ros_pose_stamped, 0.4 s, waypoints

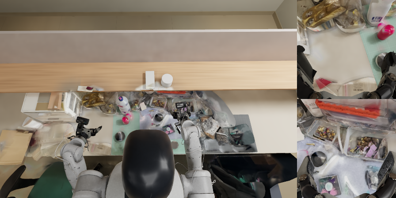R 464 -240 200, 82 12 -56, 15 -99 0, 120. L 360 352 219, 79 -20 -58, -25 -97 -2, 120. Camera 66 -11 1343, 39 -1 -92, -2 -100 1
right_pose: {position: {x: 0.4644, y: -0.2405, z: 0.1995}, orientation: {x: -0.880, y: -0.065, z: -0.469, w: 0.035}}
right_gripper: {position: 0.1202}
left_pose: {position: {x: 0.3598, y: 0.3520, z: 0.2190}, orientation: {x: 0.880, y: -0.117, z: 0.457, w: 0.051}}
left_gripper: {position: 0.1202}

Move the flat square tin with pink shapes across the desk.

right_pose: {position: {x: 0.4446, y: -0.2304, z: 0.1806}, orientation: {x: -0.895, y: -0.080, z: -0.438, w: 0.035}}
right_gripper: {position: 0.1011}
